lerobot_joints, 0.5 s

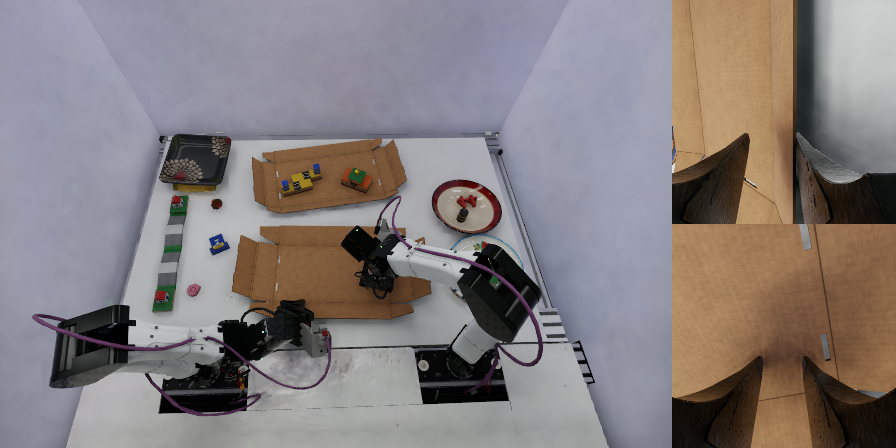R joints 46 93 52 -39 17 61, 209 -118 19, 32 -9 -94, -28 -96 0, 31. L joints -78 64 11 15 -22 42, 140 73 34, 53 -63 -56, -71 3 -70, 36. Camera -158 4 953, 51 -2 -86, -3 -100 1
{"right_j1.pos": 46.1, "right_j2.pos": 93.1, "right_j3.pos": 51.5, "right_j4.pos": -39.1, "right_j5.pos": 16.8, "right_j6.pos": 61.1, "right_grip.pos": 33, "left_j1.pos": -78.3, "left_j2.pos": 63.5, "left_j3.pos": 10.6, "left_j4.pos": 15.0, "left_j5.pos": -22.4, "left_j6.pos": 41.8, "left_grip.pos": 39}

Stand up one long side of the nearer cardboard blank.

{"right_j1.pos": 46.0, "right_j2.pos": 94.2, "right_j3.pos": 51.1, "right_j4.pos": -37.6, "right_j5.pos": 17.3, "right_j6.pos": 61.1, "right_grip.pos": 32, "left_j1.pos": -78.0, "left_j2.pos": 64.2, "left_j3.pos": 10.7, "left_j4.pos": 15.2, "left_j5.pos": -21.5, "left_j6.pos": 41.4, "left_grip.pos": 39}
